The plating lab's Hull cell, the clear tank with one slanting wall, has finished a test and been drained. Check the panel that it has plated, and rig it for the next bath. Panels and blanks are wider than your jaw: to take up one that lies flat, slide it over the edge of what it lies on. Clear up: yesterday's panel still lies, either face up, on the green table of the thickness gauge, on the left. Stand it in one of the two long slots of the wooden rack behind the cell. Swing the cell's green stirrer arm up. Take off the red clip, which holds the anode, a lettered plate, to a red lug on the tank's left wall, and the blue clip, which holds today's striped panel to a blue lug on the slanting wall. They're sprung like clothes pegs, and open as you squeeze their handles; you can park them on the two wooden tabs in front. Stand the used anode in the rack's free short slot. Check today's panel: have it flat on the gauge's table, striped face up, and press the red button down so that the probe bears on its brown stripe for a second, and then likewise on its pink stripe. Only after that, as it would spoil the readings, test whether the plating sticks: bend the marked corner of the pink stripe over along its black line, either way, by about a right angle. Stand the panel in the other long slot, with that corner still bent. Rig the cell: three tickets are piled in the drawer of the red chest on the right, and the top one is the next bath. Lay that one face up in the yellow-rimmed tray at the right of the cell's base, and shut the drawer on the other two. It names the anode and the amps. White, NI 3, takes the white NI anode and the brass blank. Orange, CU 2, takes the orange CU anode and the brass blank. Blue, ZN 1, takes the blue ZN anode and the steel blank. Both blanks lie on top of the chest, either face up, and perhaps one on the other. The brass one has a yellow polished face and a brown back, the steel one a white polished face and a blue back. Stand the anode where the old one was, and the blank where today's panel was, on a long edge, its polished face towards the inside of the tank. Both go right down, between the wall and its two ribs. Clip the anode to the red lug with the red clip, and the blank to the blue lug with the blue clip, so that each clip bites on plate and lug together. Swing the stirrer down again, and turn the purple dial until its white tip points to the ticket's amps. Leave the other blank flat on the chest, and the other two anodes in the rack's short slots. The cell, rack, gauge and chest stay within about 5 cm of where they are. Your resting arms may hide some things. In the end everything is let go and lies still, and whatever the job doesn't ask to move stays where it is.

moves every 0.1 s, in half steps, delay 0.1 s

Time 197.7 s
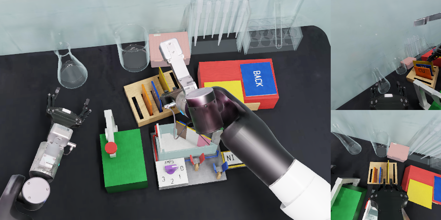C565 R501744379474578557591500541016e576700288 L440738373522508597590536477069e410713234

R518488477504476502500e572466504
R524490470506470500500
R541494439502456496500
R553494412498444494500
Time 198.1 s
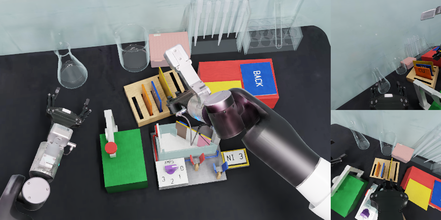C565 R504742372461576552581501559016e590694288 L440738373522508597590536477069e410713234

R569498409489446483500
R573502416482452472500
R550498448488468477500
R532498478493484483500e513442515
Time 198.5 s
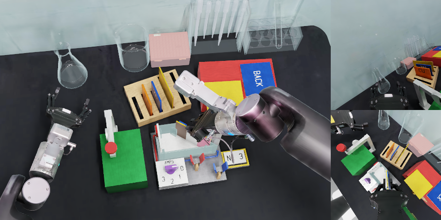C565 R515743354455585528555501584016e605682286 L440738373522508597590536477069e410713234

R515500489497492492500e505458512
R510496501500496494500
R506498500
hold
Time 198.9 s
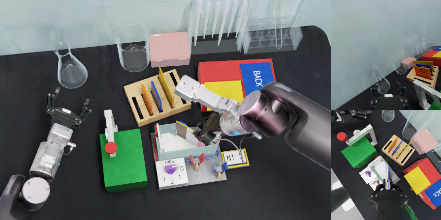C565 R518743351459588524550499587016e607675288 L440738373522508597590536477069e410713234

hold
hold
R492514505
R483528511
R481538511
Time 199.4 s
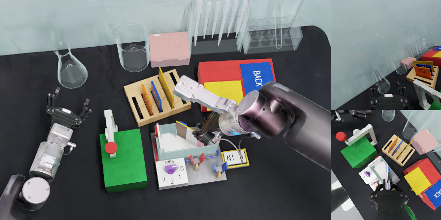C565 R517744352460588524550499587016e606676288 L440738373522508597590536477069e410713234

R483540507
R490526505
R496514504498502502500e495488508
R500506502e500484506
